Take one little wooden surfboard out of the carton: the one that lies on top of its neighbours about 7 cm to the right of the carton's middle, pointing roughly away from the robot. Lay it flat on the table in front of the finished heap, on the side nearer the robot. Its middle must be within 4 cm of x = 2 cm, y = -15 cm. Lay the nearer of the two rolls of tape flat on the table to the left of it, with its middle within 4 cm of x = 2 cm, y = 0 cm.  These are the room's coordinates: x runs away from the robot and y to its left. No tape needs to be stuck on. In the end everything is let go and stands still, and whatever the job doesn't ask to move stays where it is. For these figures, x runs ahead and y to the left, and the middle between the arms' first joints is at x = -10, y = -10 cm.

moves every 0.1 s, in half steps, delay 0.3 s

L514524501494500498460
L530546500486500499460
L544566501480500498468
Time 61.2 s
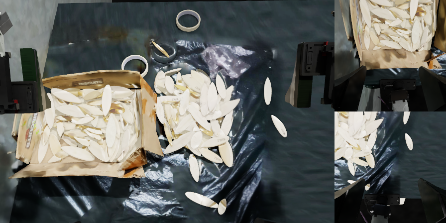C569 R570599298499587550600499503087 L431602294499589545600500503087

L546566504482498497491
L543568507484494499495
L527546508490492501500
L529548510490492499500
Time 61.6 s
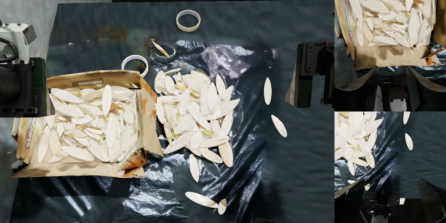C569 R570599298499587550600499503087 L437610293502593536600498500043

L533554509486492499500
L545572507480494498500
L533554506484494499500
L529556506486494499500
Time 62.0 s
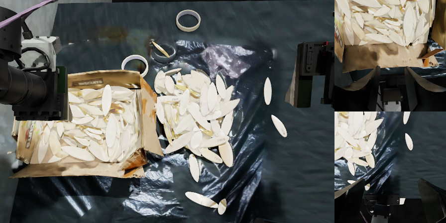C569 R570599298499587550600499503087 L442619293502596528600498500040

L529560506486494499500
L538576503480494500500
L528558504484494499500
L524560504484494499500
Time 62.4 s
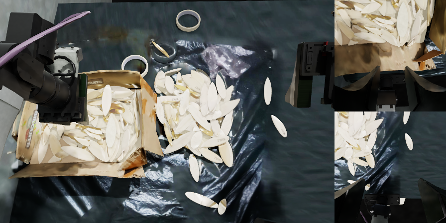C569 R570599298499587550600499503087 L448629293503598518600497501040

L520564502484494499500
L524576498480496498500
L522564496482498497500
L516552497488496499500
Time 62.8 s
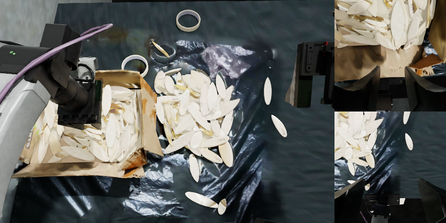C569 R570599298499587550600499503087 L453639294503599510600497502040

L514542499494496498500
L512542495496498498500
L512542495494498498500
L510536495
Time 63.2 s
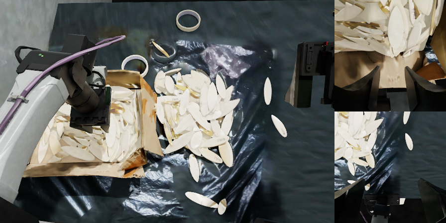C569 R570599298499587550600499503087 L454649294503600503600497502040

L510528497
L510526493
L510524493496498498500
L509524491494498498500
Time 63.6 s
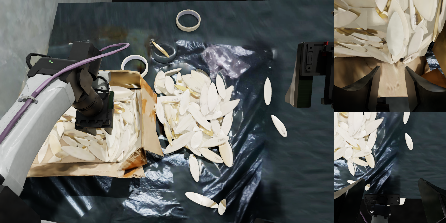C569 R570599298499587550600499503087 L455654294503600502600497502040

L507524491494498498500
L507518491494498498500
L507512489494498498500
L507508489494498498500
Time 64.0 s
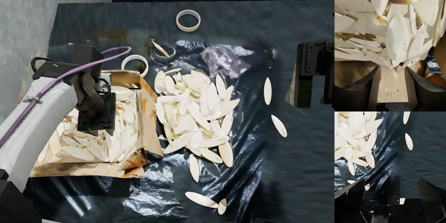C569 R570599298499587550600499503087 L455657295503600503600497502040

L507508489492498499500
L507508487492498499500
L507506487492498499500
L505504488494498498500
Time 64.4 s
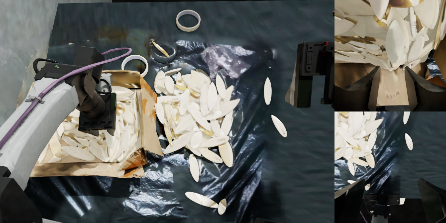C569 R570599298499587550600499503087 L456658295503600503600497503040

L503502490494498498500
L503502490
L503500490
L501498492
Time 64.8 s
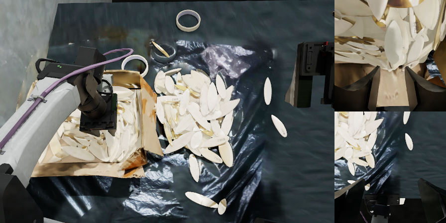C569 R570599298499587550600499503087 L456659295503600502600497503040

L501498492
L499498492
L500498494
hold
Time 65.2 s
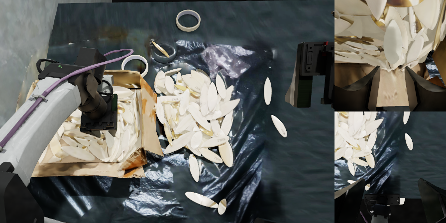C569 R570599298499587550600499503087 L456660294503600501600497504040

hold
hold
hold
hold
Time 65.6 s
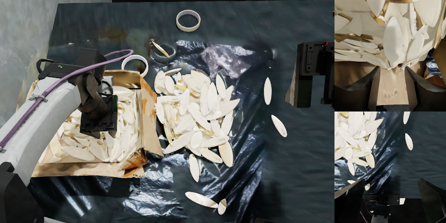C569 R570599298499587550600499503087 L456659293503600499600497504040

L500514502502502500500
L502526500
L502534502506502500500
L503532514510502499500
L504526522514502499500
L504522528514500499500
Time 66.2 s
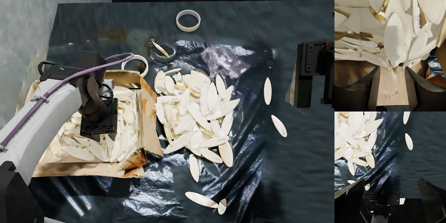C569 R570599298499587550600499503087 L456662290503600496600497504040

L504522526514500499500
L506520526514500499500
L506522522512500499500
L504516524512500499500
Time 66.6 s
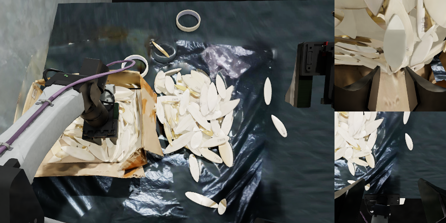C569 R570599298499587550600499503087 L456666290503600497600497504040

L504510524510500499500
L502508524510500499500
L502506522510500499500
L502506520508500499500
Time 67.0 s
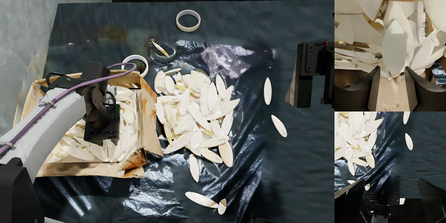C569 R570599298499587550600499503087 L457668290503600498600497503040

L502506520508500499500
L501506516506500500500
L501504512
L500502506
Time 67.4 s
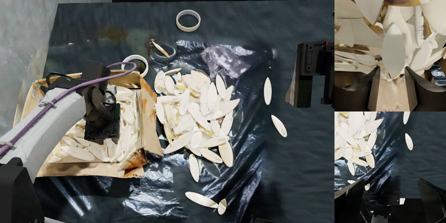C569 R570599298499587550600499503087 L457668291503600500600497503040

hold
hold
hold
hold
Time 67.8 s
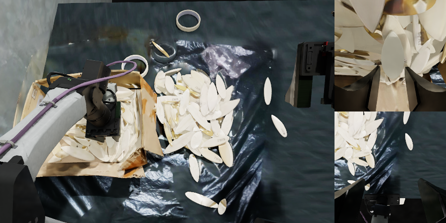C569 R570599298499587550600499503087 L457669293504600502600496503040

L500500498500500500494
L500500498500500500494
L500500498500500500488
L500498500500500500488
L498498500500500500488
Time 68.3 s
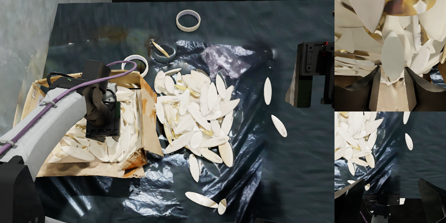C569 R570599298499587550600499503087 L457669293504600502600496503037

L498498500500500502488
L498498500500500502494
L498498500500500502494
L498486500500500500494
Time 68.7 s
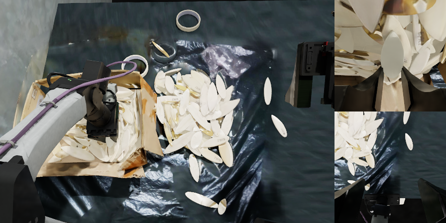C569 R570599298499587550600499503087 L457669293504600502600496503028

L498472500500500500504
L498444500
L498414500
L500380500
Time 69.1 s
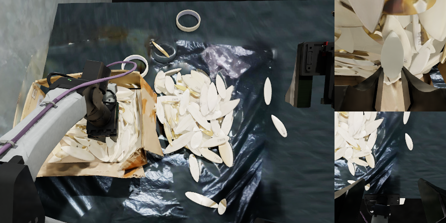C569 R570599298499587550600499503087 L457669293504600502600496503028

L498358494
L497386484
L496428474
L493466466492500503500
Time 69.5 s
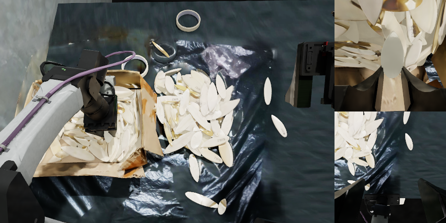C569 R570599298499587550600499503087 L457659296504600503600496503028

L496478474494500502500
L497478484
L497480492
L500482498
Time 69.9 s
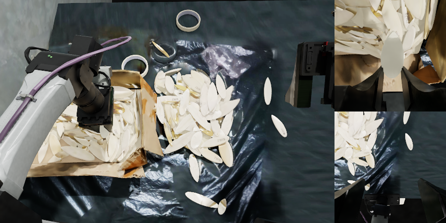C569 R570599298499587550600499503087 L457650295504600502600496503028

L500488502
L500494504
hold
L500500504
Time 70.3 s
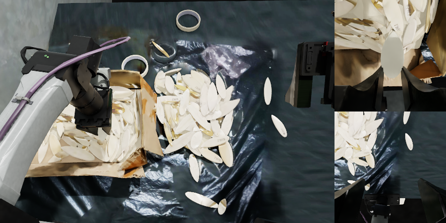C569 R570599298499587550600499503087 L457648293504600501600496503028

hold
hold
hold
hold
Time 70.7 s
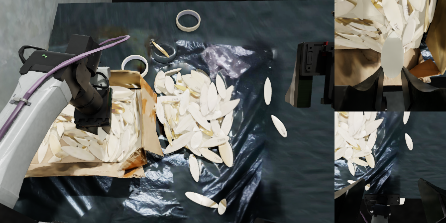C569 R570599298499587550600499503087 L457647293504600502600496503028

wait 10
L515488489500506500500
L532472475500514500500
L551464458498520502500
L560462441498522502500
L557462435496520502500
L555472432496520502500
L555484432496520504500
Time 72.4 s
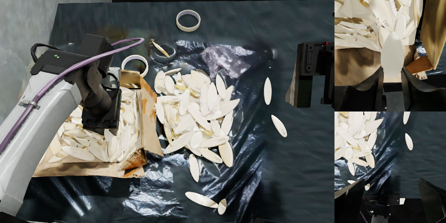C569 R570599298499587550600499503087 L464645291504600503600497494028

L553492432496518504500
L553496430494518504500
L551502428492516507500
L549504428492516507500
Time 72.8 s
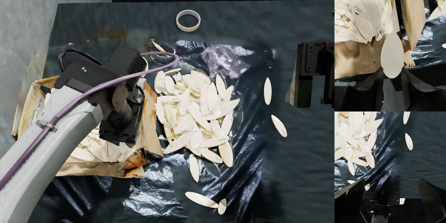C569 R570599298499587550600499503087 L477640282504600503597497478028

L549508428492518507500
L547512430495518508500
L545514434495516508500
L542534441495516508500
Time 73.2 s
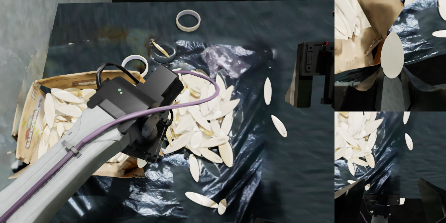C569 R570599298499587550600499503087 L487640274503600502594498467028

L538554449493516511500
L535570457493516511500
L530590472495518508500
L523598484498518506500
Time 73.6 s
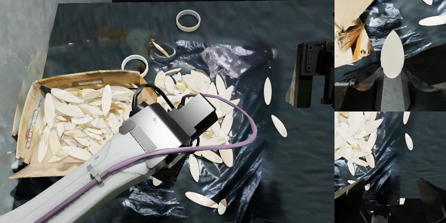C569 R570599298499587550600499503087 L497640264502600502589499455028

L517596493500518504500
L516574501500516502500
L512566503500514500500
L508560503500510498500
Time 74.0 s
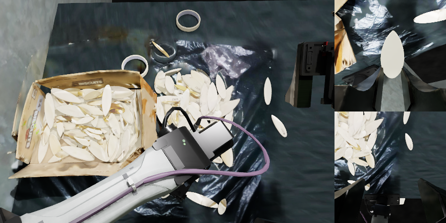C569 R570599298499587550600499503087 L501651258497600499584501447028

L502562498500510500500
L502556496498508502500
L502550496498508502500
L500546498498508502500
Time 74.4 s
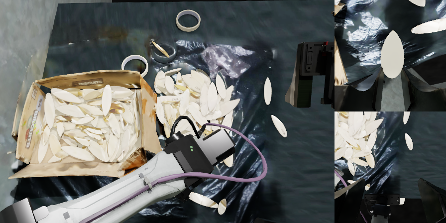C569 R570599298499587550600499503087 L503660258498600499582501443028

L496544496498508502500
L494542494498508504500
L494540494498508504500
L494540494498506504500
